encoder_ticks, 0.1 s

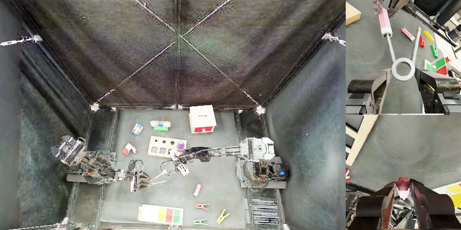R joints -5 13 17 28 30 -61, -9 27 103, -21 52 -83, -83 -55 -14, 21. L joints -28 -2 73 -28 -51 -26, -89 138 91, -8 -92 -38, -83 -15 54, 38. Camera -231 -4 1239, 44 2 -90, 3 -100 -1
1996,2201,2241,2370,2392,1350,21,1728,2027,2882,1724,1464,1748,38

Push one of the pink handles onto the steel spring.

2007,2209,2228,2364,2388,1363,0,1728,2027,2882,1724,1464,1748,0
